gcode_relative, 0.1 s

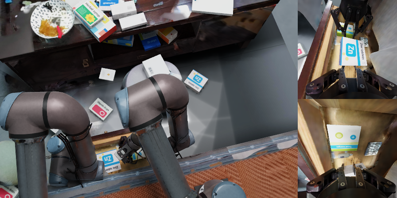R 302 91 184, -12 51 -85, -99 -3 12, 33. L 299 219 188, -21 -33 -92, -97 -3 23, 32. Camera 67 2 1695, 31 -8 -95, -24 -97 0

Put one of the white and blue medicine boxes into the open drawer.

T1 G91 G1 X-0.4 Y1.1 Z-2.4 A0.0 B0.0 C0.0 S32.5
T2 G91 G1 X0.0 Y0.8 Z-2.5 A0.0 B0.0 C0.0 S31.7
